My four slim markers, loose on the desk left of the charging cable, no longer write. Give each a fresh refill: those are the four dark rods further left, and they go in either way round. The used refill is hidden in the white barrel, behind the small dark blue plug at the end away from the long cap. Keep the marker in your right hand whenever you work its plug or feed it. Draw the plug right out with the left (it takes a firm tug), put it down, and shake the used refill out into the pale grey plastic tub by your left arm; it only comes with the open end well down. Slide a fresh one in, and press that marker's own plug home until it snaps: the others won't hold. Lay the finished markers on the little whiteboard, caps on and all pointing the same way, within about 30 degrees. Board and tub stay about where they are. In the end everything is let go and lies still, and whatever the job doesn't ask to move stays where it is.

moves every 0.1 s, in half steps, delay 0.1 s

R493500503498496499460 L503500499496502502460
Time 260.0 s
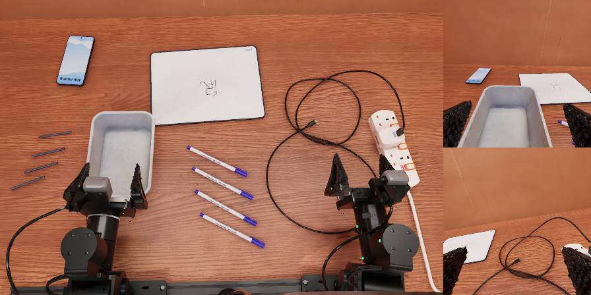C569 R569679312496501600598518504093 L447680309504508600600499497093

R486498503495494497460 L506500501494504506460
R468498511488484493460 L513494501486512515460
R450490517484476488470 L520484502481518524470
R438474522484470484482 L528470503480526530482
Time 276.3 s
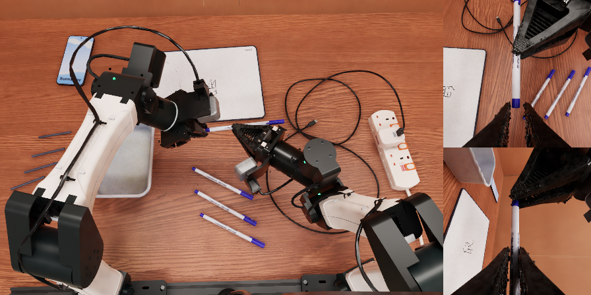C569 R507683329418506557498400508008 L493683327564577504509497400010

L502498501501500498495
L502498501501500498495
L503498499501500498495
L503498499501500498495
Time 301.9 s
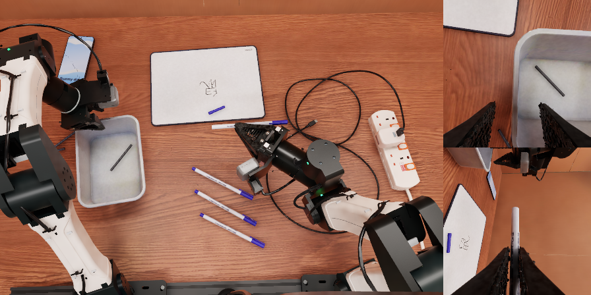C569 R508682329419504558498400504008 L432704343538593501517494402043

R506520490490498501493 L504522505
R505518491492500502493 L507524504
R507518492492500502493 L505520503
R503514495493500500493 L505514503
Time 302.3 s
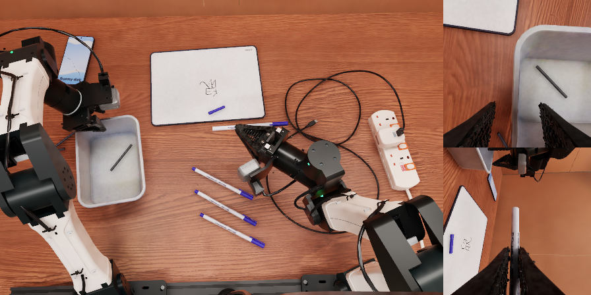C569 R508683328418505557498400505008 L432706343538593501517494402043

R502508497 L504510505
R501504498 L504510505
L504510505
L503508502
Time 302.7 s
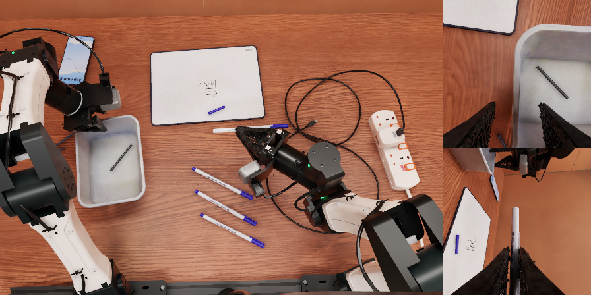C569 R509684328418506557498400507008 L432707343538593501517494402043

L503504502
hold
hold
hold
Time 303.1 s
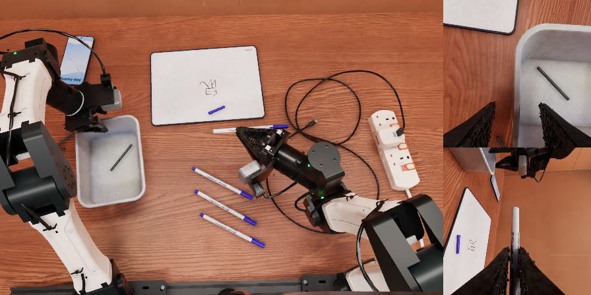C569 R509684327418506557498400508008 L432707343538593501517494402043

hold
L502500501500500500495
L502500501500500500495
L502498501500500500494
L500498500500500500494
L500498500500500500494
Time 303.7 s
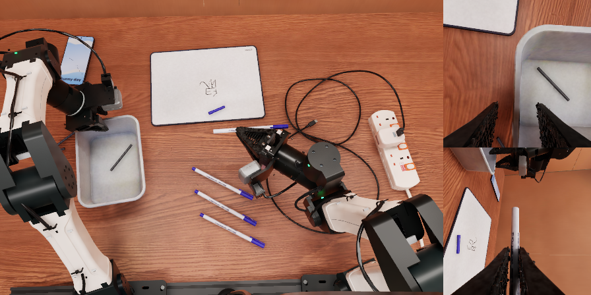C569 R509684327418506557498400508008 L432707343538593501517494402036

L499498502500500500494
L499498502500500500494
L499498502500500500494
L499496502502500501494
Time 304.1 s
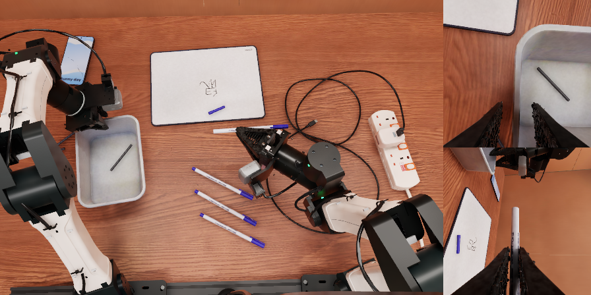C569 R509684327418506557498400508008 L432708343538592501517493402027

L498496503502500501494
L499496502502500501494
L499496502502500501494
L499496502502500501494
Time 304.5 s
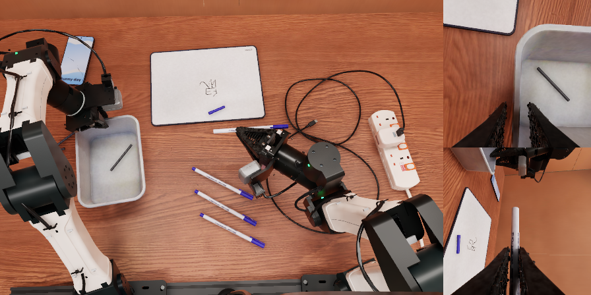C569 R509684327418506557498400508008 L432708343538592501517493402019

L499496502502500501494
L499496502502500501494
L499496502502500501495
L499496502502500501495
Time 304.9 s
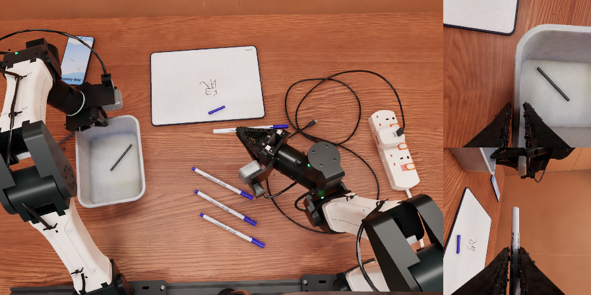C569 R509684327418506557498400508008 L432708343538592501517493402010

L499496502502500501495
L499496502502500501495
hold
hold
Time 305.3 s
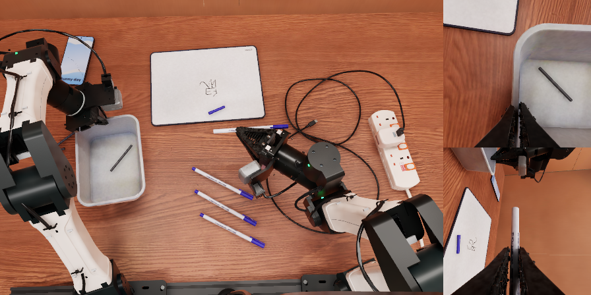C569 R509684327418506557498400508008 L432708343538592501518494402002

hold
L510498503500504500507
L518498509500508500500
L529500515500512500500
L531502518500514500500
L522508511498512499500
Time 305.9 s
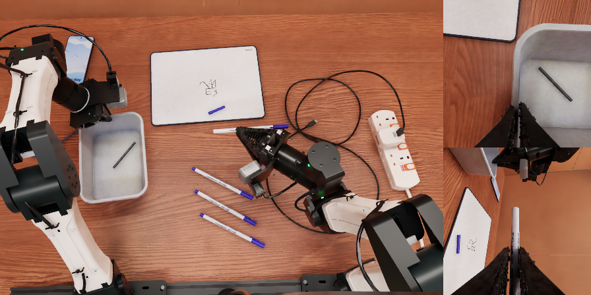C569 R509684327418506557498400508008 L436706346537593501514496401002

L518514506494512499500
L516514505494510499500
L516514507496512500500
L518514506496512500500
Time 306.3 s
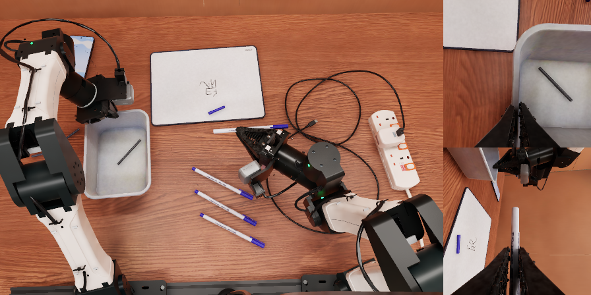C569 R509684327418506557498400508008 L439706347538593499509495401002

L510514503496508500500
L508514502496508500500
L510514503496510500500
L511514504496510500500
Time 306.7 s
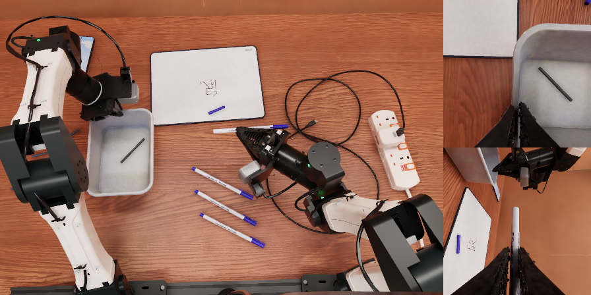C569 R509684327418506557498400508008 L441706348538593498506495400002

L508514502496508500500
L501514498496506500500
L497512498
L497512498
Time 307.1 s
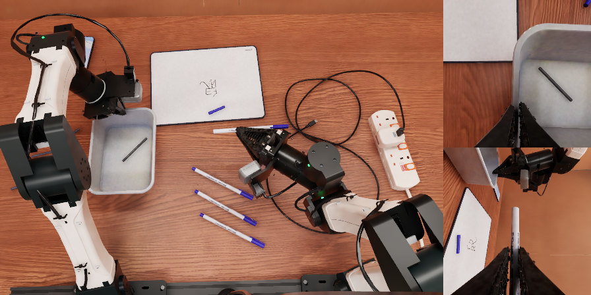C569 R509684327418506557498400508008 L443707349538593497504495400002

L497514498
L498512496
L497508498
hold
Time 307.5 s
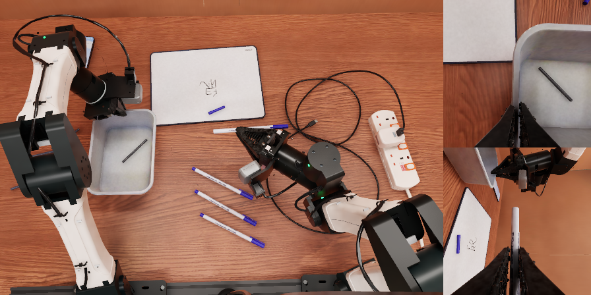C569 R509684327418506557498400508008 L443708349538592495502494400002

hold
hold
hold
L498502499500498500534
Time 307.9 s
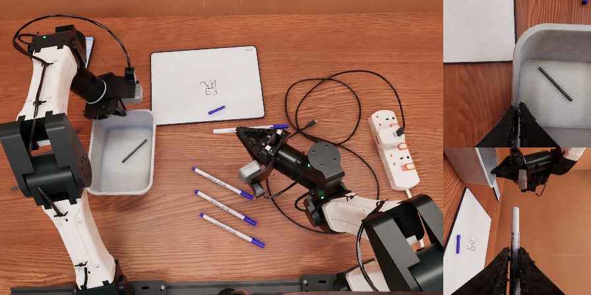C569 R509684327418506557498400508008 L443708349538592495502494400002

L498502499500500500534
L500502500500500500518
hold
hold
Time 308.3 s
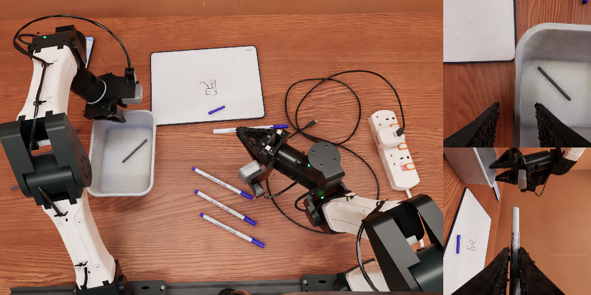C569 R509684327418506557498400508008 L443708349538592494501493400035

hold
L500480500506500501500
L500460500511500502500
L500422500521500503500
L500386500532500505500
L491392495528496503484
L481422489519492500484
L460462474509482493491
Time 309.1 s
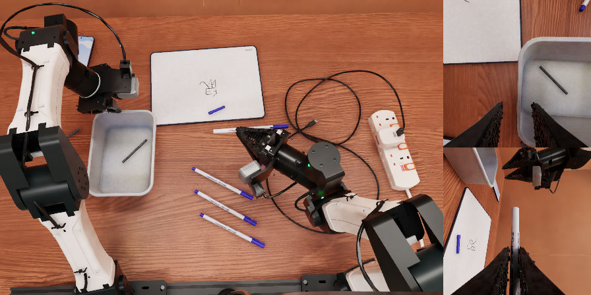C569 R509684327418506557498400508008 L442696349536593505502505400024

L436480462504474486500
L447474468505476487500
L448468474511476486500
L446472473512474484500
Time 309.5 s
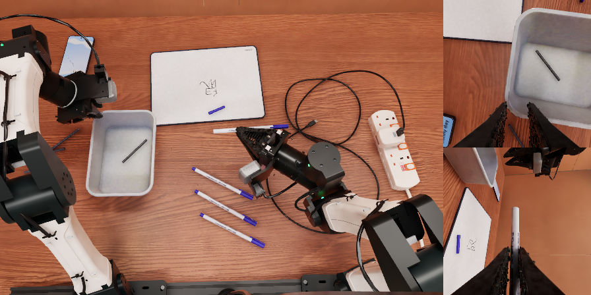C569 R509684327418506557498400508008 L431697345538592509515503401019

L450476470511476481500
L442492472510472480500
L445504479512474479500
L453508481511476481500
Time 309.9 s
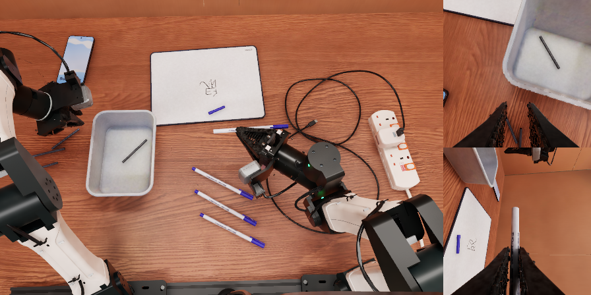C569 R509684327418506557498400508008 L420698341543589516530503405019

L454518484510474480500
L456532488508472479500
L461540488506472478500
L464550486503472476500
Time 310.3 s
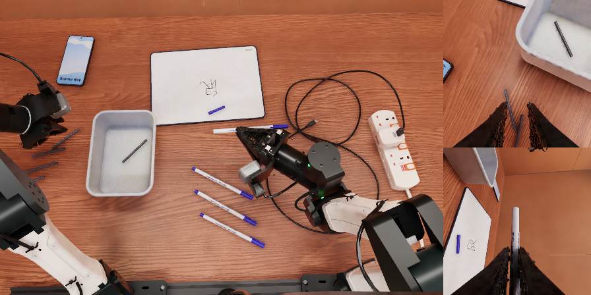C569 R509684327418506557498400508008 L409702339545585528544506410019

L470552487500472477500
L476544490499474478500
L486532492500480481500
L491526495501482482500
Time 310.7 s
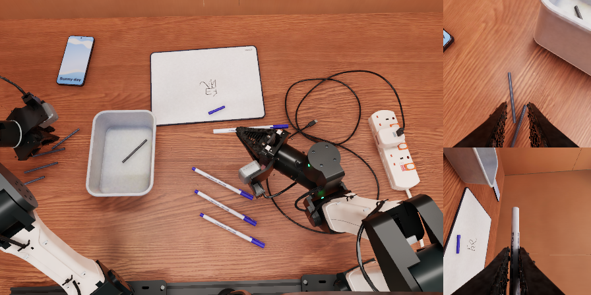C569 R509684327418506557498400508008 L402711337546582534555504417019

L493522496500484484500
L496522495500486484500
L497518493499488486500
L499516495499488486500
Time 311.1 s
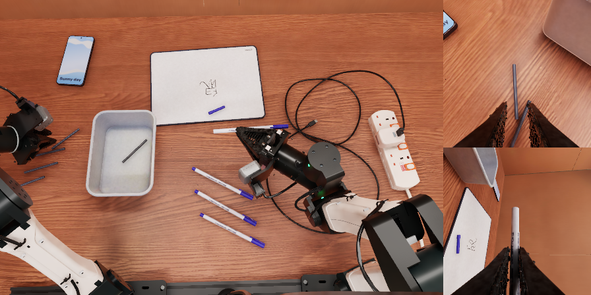C569 R509684327418506557498400508008 L399714337547580537560502420019

L500512496500490488500
L499512497500490488500
L500514496500490488500
L500514496500490488500
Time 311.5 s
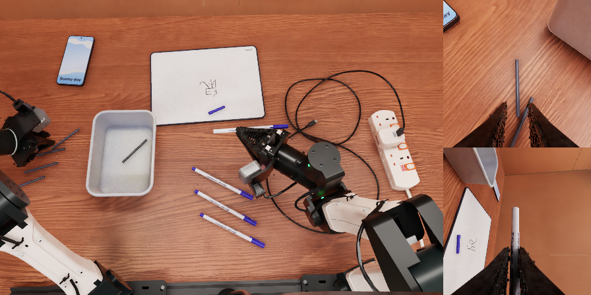C569 R509684327418506557498400508008 L397716337547579539563501422019

L503508495502492489500
L508504495502494489500
L509504496501494491500
L511502497501494491500
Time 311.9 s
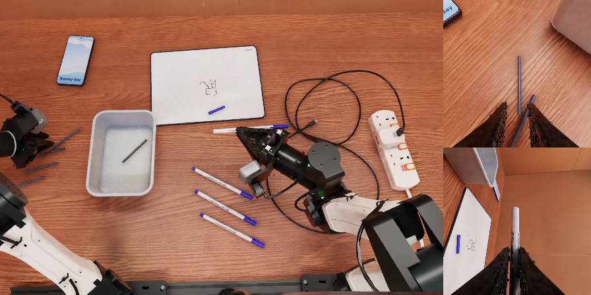C569 R509684327418506557498400508008 L396717336547579540564500424019

L511502497501496491500
L508500498500496493500
L503498499
hold
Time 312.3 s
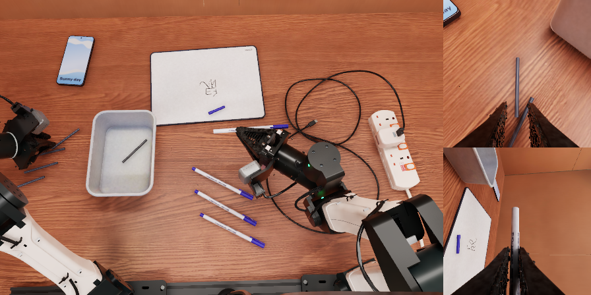C569 R509684327418506557498400508008 L397718336549577541566498425019

hold
hold
hold
L504510505
L508520510500502500500
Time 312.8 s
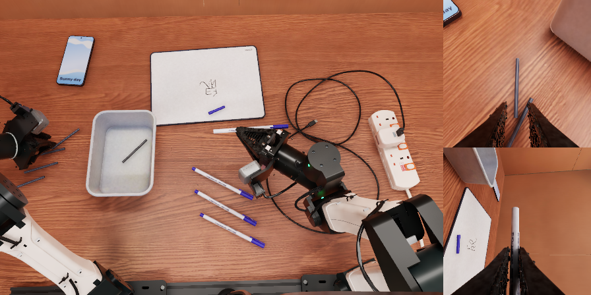C569 R509684327418506557498400508008 L397718336549577541566497425019

L508520510
L510524506
L509522508
L509520508500504500500
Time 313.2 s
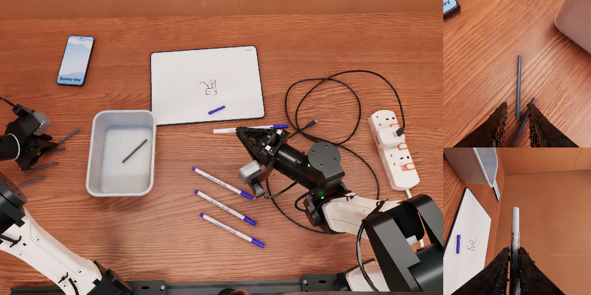C569 R509684327418506557498400508008 L397721337549577542567498426019

L512518507
L512518507
L512520507
L510518506
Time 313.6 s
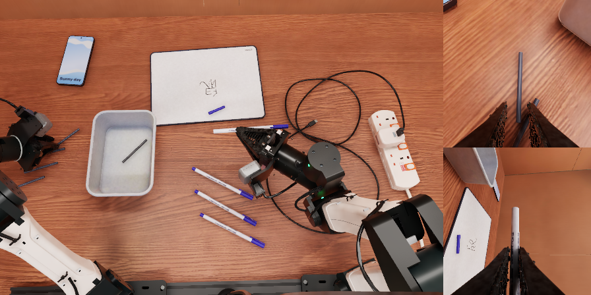C569 R509684327418506557498400508008 L397723337549577542567498426019

L510514506
L510508506
L510506506
L510506506
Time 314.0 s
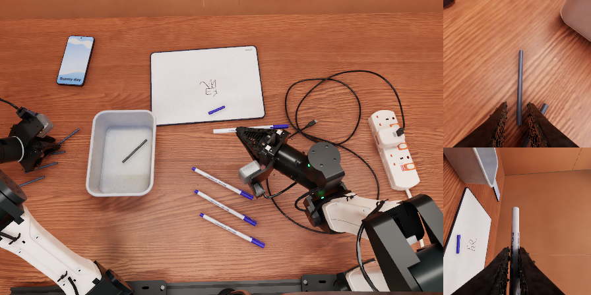C569 R509684327418506557498400508008 L397724337549576542567498426019

L510506506
L509506505
L508506502
L504506500
L503506499
L501506498
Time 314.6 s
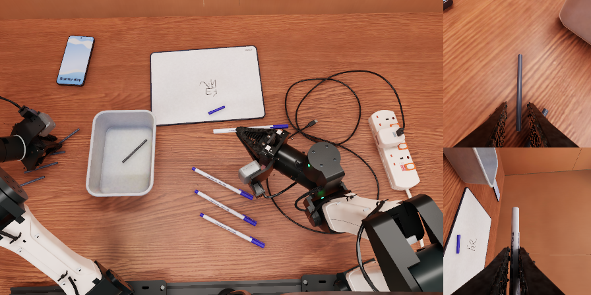C569 R509684327418506557498400508008 L398725338550576542566498425019

L501506498
L499506497
L499506497
L499506497
L499506497
L499506497
L499506497497502501481
L499506497497500501481
L499506497
L499506497
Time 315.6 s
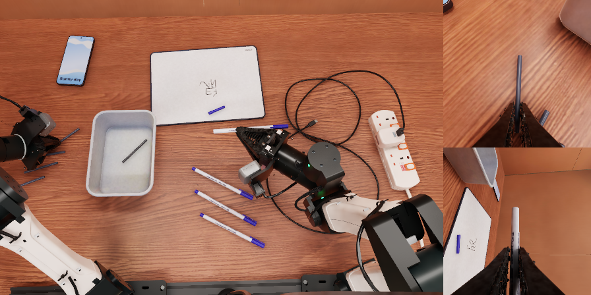C569 R509684327418506557498400508008 L398725338550576542566499425004

L500506496
L500506496
L500492496499500502497
L500480496501500505497
L505444499507500509497
L513408501512498512497
L529370510517492510497
L540338524523486504497
L554328527523482497497
